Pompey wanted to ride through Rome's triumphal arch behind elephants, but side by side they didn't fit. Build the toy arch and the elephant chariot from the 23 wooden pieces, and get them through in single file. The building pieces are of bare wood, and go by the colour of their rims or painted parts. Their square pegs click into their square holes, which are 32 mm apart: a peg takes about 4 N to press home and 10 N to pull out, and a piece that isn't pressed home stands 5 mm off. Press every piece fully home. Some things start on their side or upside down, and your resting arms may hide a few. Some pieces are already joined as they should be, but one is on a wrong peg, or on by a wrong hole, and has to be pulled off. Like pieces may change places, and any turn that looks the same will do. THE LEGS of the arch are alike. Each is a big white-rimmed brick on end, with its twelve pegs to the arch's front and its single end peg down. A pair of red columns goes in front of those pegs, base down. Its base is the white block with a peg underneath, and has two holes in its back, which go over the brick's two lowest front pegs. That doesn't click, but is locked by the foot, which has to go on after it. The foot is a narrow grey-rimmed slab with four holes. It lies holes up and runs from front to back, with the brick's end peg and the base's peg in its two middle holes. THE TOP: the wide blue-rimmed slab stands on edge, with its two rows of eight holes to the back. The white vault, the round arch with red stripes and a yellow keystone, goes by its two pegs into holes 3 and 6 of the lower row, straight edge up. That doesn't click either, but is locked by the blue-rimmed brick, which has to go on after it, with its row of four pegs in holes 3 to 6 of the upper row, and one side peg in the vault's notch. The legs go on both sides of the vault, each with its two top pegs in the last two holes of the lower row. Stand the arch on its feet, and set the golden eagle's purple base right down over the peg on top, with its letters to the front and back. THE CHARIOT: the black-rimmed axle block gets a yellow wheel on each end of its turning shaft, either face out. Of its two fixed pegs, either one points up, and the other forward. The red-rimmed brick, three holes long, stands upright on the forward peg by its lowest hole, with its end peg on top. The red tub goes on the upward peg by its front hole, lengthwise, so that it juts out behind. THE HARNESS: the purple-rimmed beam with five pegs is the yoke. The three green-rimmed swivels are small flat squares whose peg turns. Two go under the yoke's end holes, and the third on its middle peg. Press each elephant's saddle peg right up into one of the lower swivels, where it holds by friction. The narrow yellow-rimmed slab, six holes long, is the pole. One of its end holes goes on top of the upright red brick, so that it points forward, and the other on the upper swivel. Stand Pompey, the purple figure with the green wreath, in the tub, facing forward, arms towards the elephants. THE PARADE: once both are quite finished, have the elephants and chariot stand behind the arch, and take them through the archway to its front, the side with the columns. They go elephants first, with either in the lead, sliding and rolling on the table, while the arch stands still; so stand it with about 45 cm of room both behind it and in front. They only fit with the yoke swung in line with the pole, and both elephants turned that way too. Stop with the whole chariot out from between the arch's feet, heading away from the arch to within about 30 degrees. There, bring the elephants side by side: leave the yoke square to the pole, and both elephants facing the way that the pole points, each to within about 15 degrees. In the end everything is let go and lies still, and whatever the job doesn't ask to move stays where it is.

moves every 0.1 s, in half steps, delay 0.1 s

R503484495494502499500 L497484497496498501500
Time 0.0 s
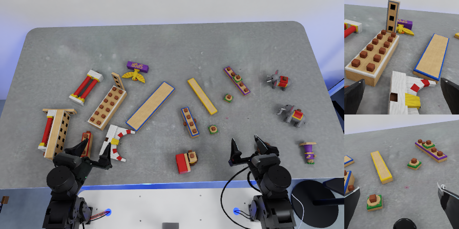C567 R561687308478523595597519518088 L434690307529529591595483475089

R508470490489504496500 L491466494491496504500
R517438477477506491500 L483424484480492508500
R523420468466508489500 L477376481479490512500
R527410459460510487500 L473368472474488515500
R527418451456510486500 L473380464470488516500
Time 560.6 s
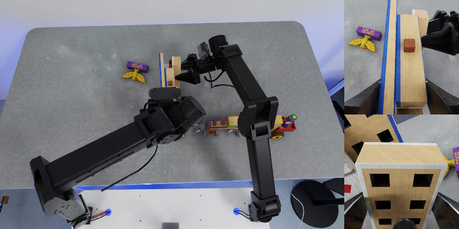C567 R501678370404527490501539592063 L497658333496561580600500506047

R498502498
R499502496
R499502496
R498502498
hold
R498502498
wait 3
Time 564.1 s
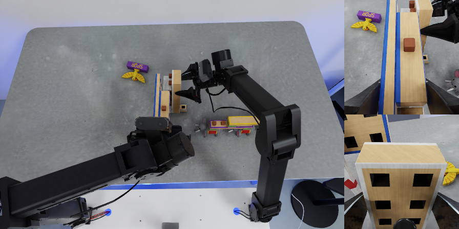C567 R500676354405532498502513599063 L491658311503563577600498497047

R497496485515500499490 L495492505506498501490
R497496483515500499490 L495494505506498501490
R496494491510502500490 L495494505
R496496491508502500490 L497494505
R496496489508500500490 L497494505
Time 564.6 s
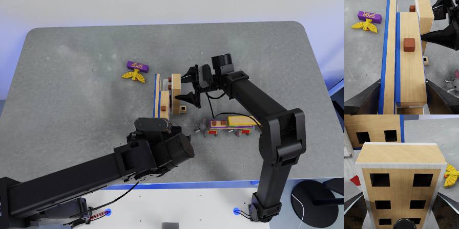C567 R500676350405532500502506600063 L490658310503563578600498497048

R497496487511500498490 L497494505
R497496485511500498490 L499496504
R496496491508500500490 L500496502
R497496497506502499490 L504496501
R498496502 L504496501
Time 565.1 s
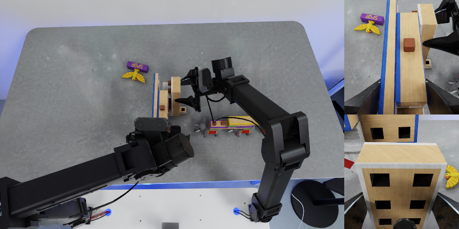C567 R500676347405532501502502600063 L490658311502562579600500497048

R498496502 L504496501
R497496503 L504496501
R497496503 L504496501
R499496504 L502496500
R500496502
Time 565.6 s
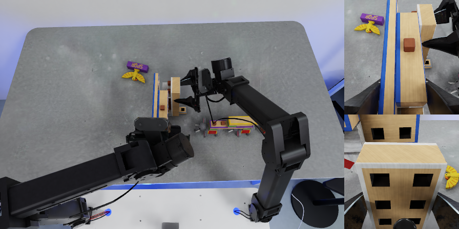C567 R500676347405533502502501600063 L490657311502562579600500497048

R500496502
hold
hold
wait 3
R500500500 L508500502496500499490
R500502498500498502490 L514502503492500500490
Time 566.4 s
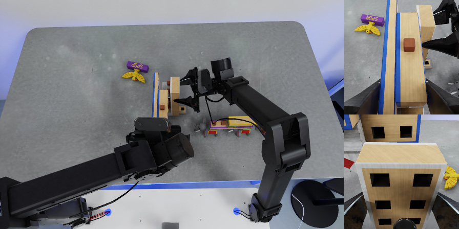C567 R499676348406533502503500600063 L490657311502561579600500498048

R500502498 L518504502492502500490
L516510499494502501490
L511510498
L511508498
L515506499
